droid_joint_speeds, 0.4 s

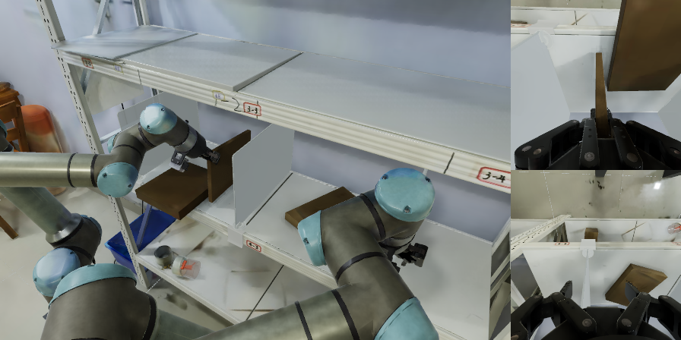R joints 45 -127 112 -95 -71 -40, 372 -410 216, 46 1 -89, 1 100 1, 88. L joints 38 -109 113 -122 -59 -44, 487 160 185, 64 1 -77, 0 100 1, 18. Camera -161 -411 778, 68 43 -60, 53 -85 0

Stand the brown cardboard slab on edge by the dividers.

[0.00, 0.00, 0.00, 0.00, 0.00, 0.00, 0.00, 0.02, 0.01, 0.02, -0.04, -0.01, 0.02, 1.00]
